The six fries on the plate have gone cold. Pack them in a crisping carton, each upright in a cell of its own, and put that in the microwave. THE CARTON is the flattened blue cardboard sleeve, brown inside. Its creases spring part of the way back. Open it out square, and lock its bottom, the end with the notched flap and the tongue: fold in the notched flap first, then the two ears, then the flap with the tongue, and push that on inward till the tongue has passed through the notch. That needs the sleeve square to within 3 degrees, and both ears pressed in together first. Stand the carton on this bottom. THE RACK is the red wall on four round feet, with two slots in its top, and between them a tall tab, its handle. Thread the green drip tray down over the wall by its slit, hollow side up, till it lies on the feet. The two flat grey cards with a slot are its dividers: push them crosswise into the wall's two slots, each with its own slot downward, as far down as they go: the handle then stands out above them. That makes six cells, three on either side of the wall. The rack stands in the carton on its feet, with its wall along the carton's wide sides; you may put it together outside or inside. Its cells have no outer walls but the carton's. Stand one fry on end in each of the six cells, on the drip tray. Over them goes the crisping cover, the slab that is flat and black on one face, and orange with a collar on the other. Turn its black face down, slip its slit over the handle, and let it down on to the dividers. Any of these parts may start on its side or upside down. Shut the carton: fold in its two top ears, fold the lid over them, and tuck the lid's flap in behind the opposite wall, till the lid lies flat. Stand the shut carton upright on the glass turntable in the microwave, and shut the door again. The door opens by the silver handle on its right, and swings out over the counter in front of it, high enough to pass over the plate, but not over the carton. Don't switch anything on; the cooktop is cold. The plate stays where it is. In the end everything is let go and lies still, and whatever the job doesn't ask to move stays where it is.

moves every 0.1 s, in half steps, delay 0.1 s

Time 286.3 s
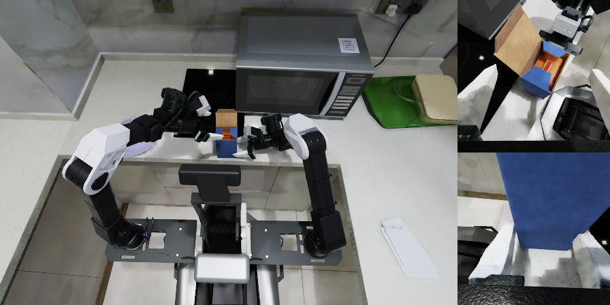C560 R500715378406534501501499600061 L485672375575557534541500409101

L478520525498534501500
L481520523498530501500
L485518521497520499500
L489516516497514499500
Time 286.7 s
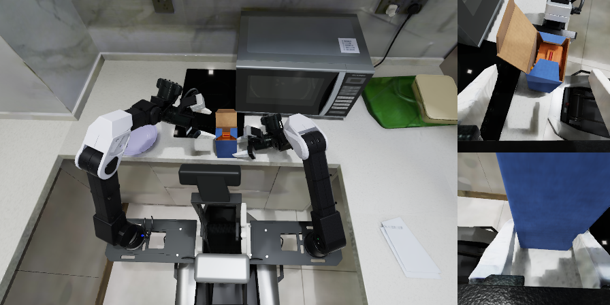C560 R500715378406534501501499600061 L481675378581557512515500401101

L489514513498514501500
L490514511500514500500
L491514512500514500500
L490516511498514501500
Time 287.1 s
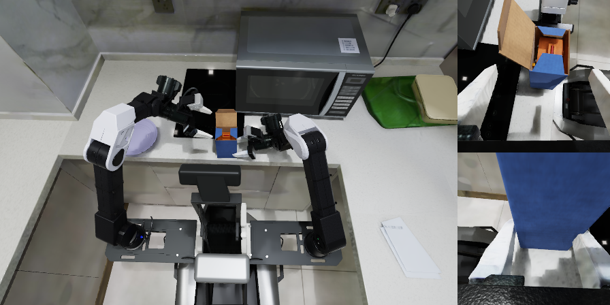C560 R500715378406534501501499600061 L480677379582557503503501400101

L493512511497508499500
L495506508
L498502504
L498500504
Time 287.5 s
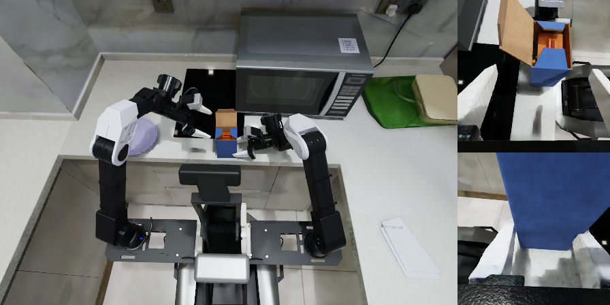C560 R500715378406534501501499600061 L479679380582557498498499400101

L497500502
L497502502
L498504501
hold
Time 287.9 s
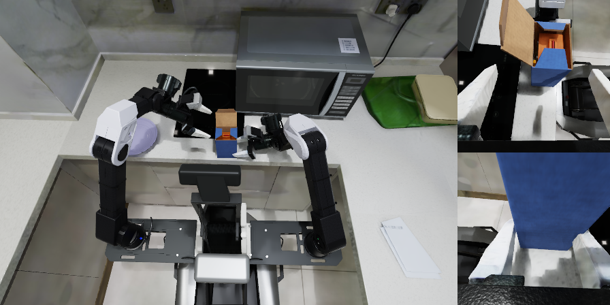C560 R500715378406534501501499600061 L479678380582557498498500400101

hold
L513520499500498500500
L528538497
L540542490498498501500
L547538488
L549522492
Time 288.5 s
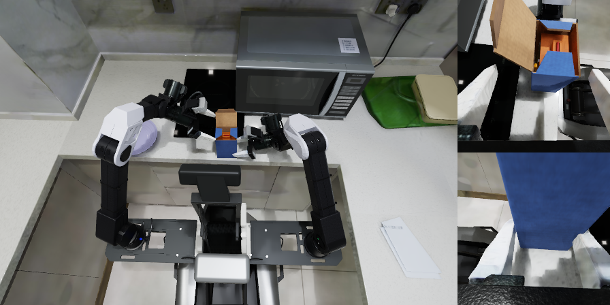C560 R500715378406534501501499600061 L483684381582557500501499400101

L551512495
L542498492507500500500
L531490486516500500500
L515486475519502500500
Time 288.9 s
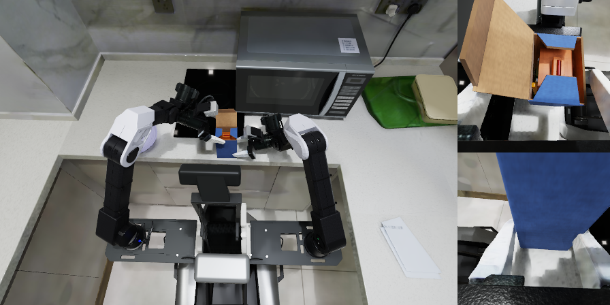C560 R500715378406534501501499600061 L492688380582558502501502400101

L509478472523502500500
L503486475518502499488
L503492475511502498488
L502500480507500500484
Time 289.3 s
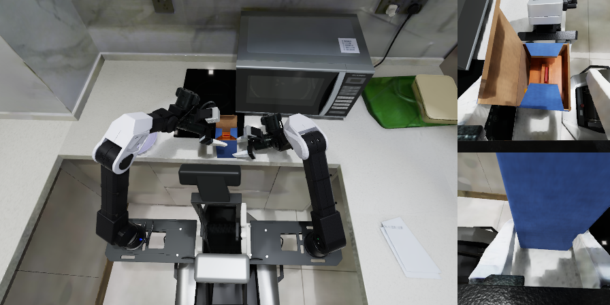C560 R500715378406534501501499600061 L493686376582557509501514401092

L504500479505500501489
L505498481504502500482
L504498479506502499487
L506500478506502499475
